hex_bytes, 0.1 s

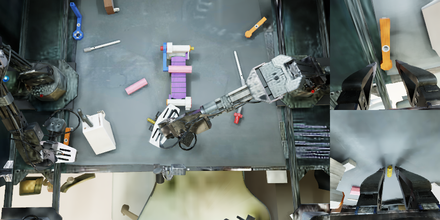R -46 1025 140, -30 94 18, -49 1 -87, 19. L -377 1009 37, 2 99 13, 99 1 -17, 39. Camera 1039, -1 98 18, 100 1 0

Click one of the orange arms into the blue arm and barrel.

7FD7FF7C8800800800B3580080080080080080074F
